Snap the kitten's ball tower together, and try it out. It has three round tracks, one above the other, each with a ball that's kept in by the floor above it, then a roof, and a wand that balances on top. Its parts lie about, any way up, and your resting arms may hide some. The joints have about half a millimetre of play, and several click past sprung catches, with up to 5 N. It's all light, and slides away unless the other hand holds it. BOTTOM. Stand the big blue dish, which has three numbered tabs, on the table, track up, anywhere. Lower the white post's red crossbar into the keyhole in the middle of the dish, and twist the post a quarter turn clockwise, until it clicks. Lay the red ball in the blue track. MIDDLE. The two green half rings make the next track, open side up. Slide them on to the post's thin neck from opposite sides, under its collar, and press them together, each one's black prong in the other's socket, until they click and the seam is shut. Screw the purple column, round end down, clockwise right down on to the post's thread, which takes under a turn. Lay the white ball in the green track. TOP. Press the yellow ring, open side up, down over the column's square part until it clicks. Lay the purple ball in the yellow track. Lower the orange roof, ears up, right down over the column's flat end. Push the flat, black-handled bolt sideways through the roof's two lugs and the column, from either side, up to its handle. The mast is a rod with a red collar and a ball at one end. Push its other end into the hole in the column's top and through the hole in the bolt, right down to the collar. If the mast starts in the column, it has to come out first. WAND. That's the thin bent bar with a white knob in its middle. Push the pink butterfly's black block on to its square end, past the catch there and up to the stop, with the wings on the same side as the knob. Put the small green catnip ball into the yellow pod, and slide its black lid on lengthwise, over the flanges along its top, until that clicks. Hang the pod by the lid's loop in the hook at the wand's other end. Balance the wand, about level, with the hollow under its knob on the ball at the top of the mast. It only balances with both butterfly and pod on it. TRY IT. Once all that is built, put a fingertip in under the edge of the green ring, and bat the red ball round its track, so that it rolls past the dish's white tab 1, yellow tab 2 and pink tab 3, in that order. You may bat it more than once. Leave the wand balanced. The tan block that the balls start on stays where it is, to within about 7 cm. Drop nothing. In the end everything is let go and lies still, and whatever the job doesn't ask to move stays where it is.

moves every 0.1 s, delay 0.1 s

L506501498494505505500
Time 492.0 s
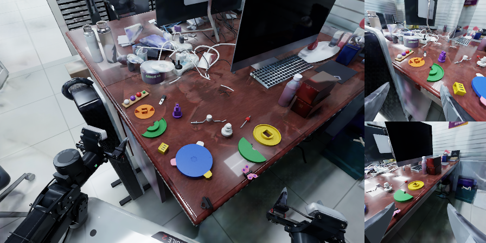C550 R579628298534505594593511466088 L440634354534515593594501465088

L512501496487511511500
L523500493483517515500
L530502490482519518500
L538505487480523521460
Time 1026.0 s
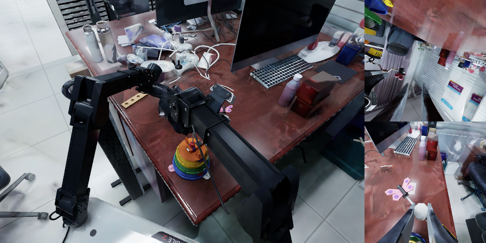C550 R530610351570547554563494423021 L506629389592524469525525594024

R468485485501491501490
R475488488500493500490
R478492489500493500490
R481496491500494500490
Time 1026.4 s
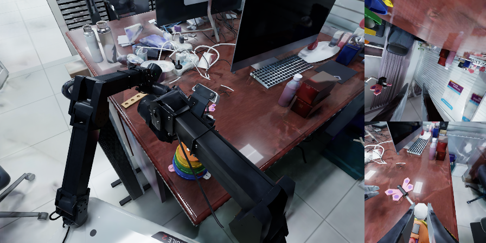C550 R519605347564547562571496430021 L506629389592524469525525594024

R481497491500494500490
R486495493500495500490
R491499495500497500490
R494503496500498500490
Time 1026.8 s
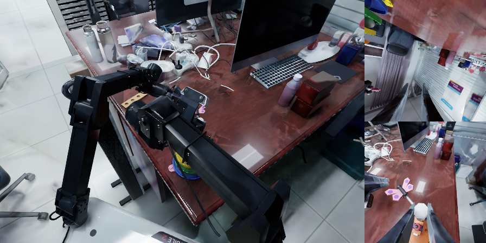C550 R512605344559547566575496434021 L506629389592524469525525594024

R494504496
R494503497501498501490
R495503497
R495503497
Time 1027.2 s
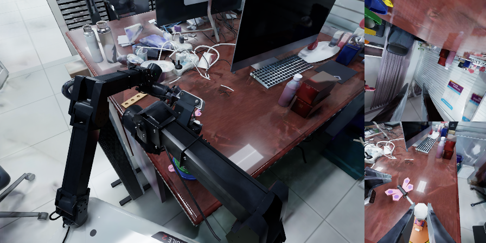C550 R510608343558547567577497436021 L506629389592524469525525594024

R496503497500498500490
R498502497
hold
R501497499
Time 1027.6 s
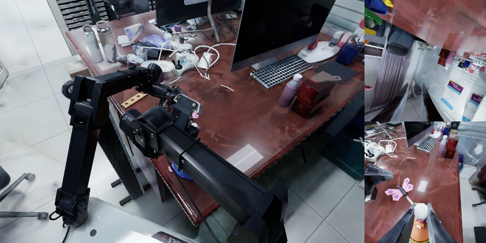C550 R509609343557547568578497437021 L506629389592524469525525594024

R501497499
R501498499
R501498498
R501498498
R501498499
R501498499
R501498499
R501498498
R501498499
R501498499
R501498499
R501498499
R501498499
R501498499
R501498499
R501498499
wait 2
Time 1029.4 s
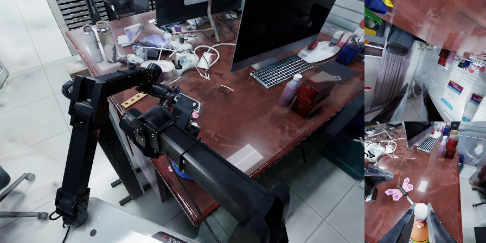C550 R509608343557547568578497437021 L506629389592524469525525594024

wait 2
R499504499500501501490
R498507498
R498508498500501502490
R498510499
R498510500
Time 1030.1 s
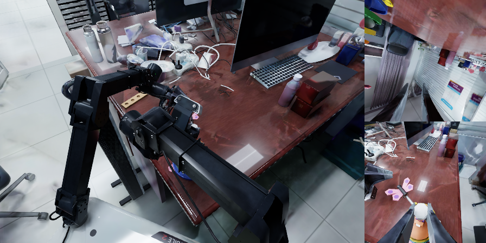C550 R509610342557547567578497437021 L506629389592524469525525594024

R499507500
R499506500
R499507500
R499505501
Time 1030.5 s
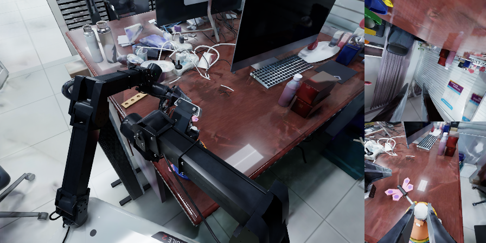C550 R509613342557547567578497437021 L506629389592524469525525594024

R499503501
hold
hold
hold
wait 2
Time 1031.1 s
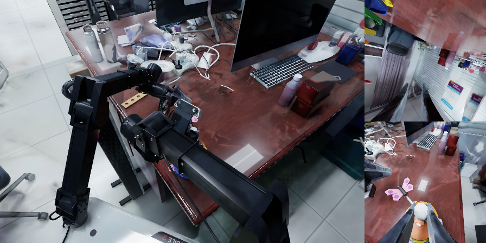C550 R508613342556548567577498437021 L506629389592524469525525594024

hold
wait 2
R500501500500500500516
R500501500500500500516
R500500500500500500513
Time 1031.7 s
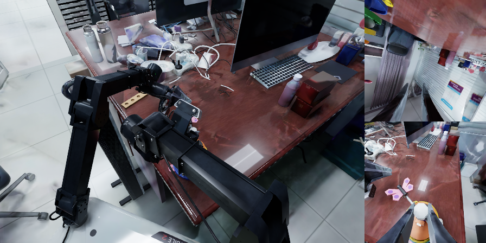C550 R508613342556548567577498437034 L506629389592524469525525594024

hold
hold
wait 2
R498493497501500500500
R497487494503500500500
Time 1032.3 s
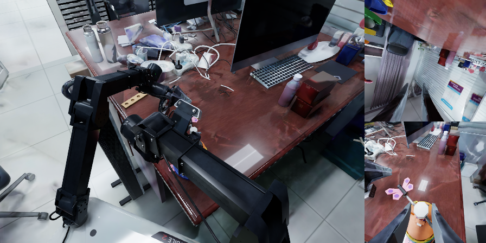C550 R508613342556548568577499437035 L506629389592524469525525594024

R493478489505500501500
R491473487506500502500
R506469490504499502500
R522472493
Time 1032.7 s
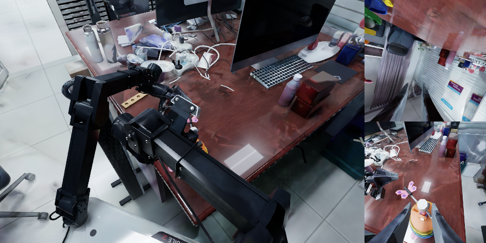C550 R506603337554545571578506438035 L506629389592524469525525594024

R531483489497495501500
R532496482495492503500
R522517476493485506465
R515530474493481507465
